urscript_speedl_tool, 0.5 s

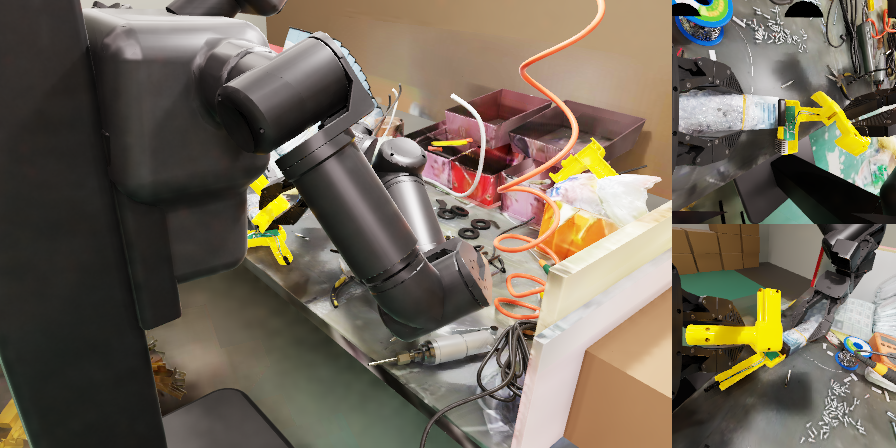R -121 491 984, -60 67 44, 66 72 -20, 30. L -172 577 1166, 20 80 -57, -94 -1 -34, 54. Camera 602, 0 47 88, 100 0 0

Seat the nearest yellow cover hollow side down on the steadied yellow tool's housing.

speedl(in_tool([-0.010, 0.046, 0.058, -0.81, -0.20, -1.21]), a=5) # right
rq_move(255) # right
speedl(in_tool([0.000, 0.000, 0.000, 0.00, 0.00, 0.00]), a=5) # left
rq_move(225) # left
